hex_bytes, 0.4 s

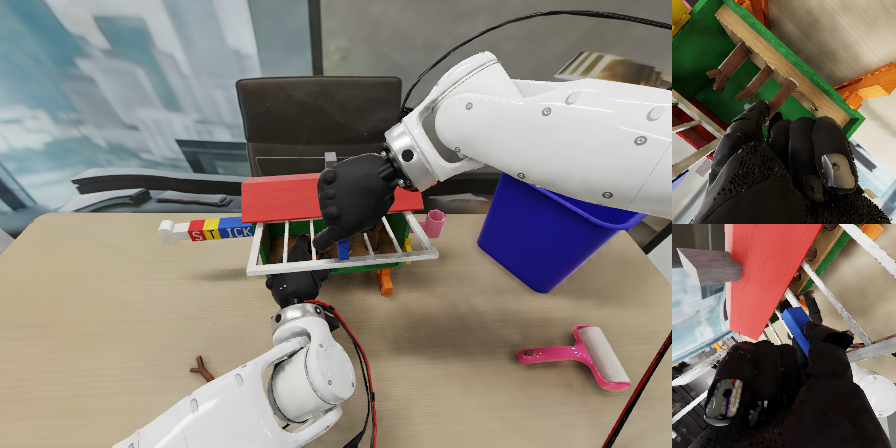R 4 353 313, 0 98 19, 100 -1 5, 10, tips -14 -141 199, -12 -155 192, -21 -125 110, -6 -125 109, 8 -117 98. L -28 466 372, 62 21 76, -78 5 62, 11, tips -6 134 202, 0 150 192, -19 123 108, -9 124 94, 8 116 92. Camera 612, 0 72 69, 100 0 0

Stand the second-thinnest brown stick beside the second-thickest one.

800800800800800800FFF8008008008008008008008008008008008008008008007D18D98DB7FE8007FDFFF800800800800800800800800800800800800800800800
